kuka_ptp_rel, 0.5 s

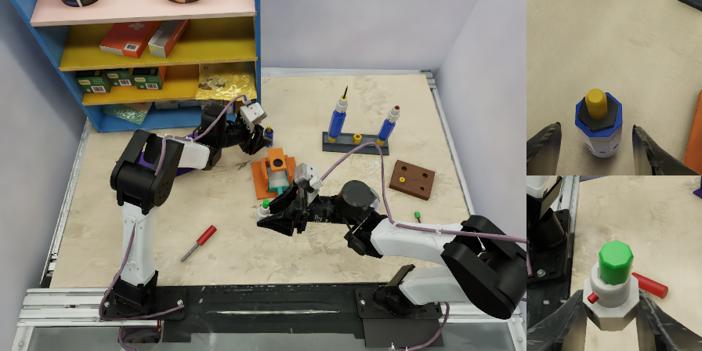R joints 45 75 20 58 -43 14, 154 19 194, 5 100 5, 98 -4 -20, 28. L joints -23 124 67 36 36 14, 468 13 58, 48 -83 -29, -87 -50 -2, 43. Camera -165 22 949, 49 0 -87, -1 -100 0

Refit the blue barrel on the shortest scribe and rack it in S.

R: GRIP(0.2)
L: PTP_REL {A1 -0.66, A2 1.46, A3 1.82, A4 -0.21, A5 -0.58, A6 -0.26}
L: GRIP(42.7)
